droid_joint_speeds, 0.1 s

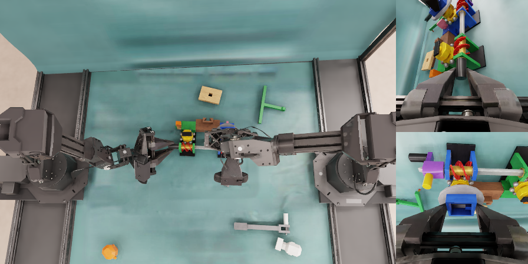R joints -3 12 17 -27 61 -79, 104 -83 105, 41 2 -91, 1 100 3, 45. L joints 5 14 64 -14 -58 50, 80 99 54, 29 -88 -38, -75 3 -66, 16. Camera -159 -6 1039, 28 2 -96, 1 -100 -1

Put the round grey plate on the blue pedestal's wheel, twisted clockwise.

[0.00, 0.03, -0.15, 0.04, 0.19, 0.03, 0.66, 0.00, 0.00, 0.00, 0.00, 0.00, 0.00, 1.00]
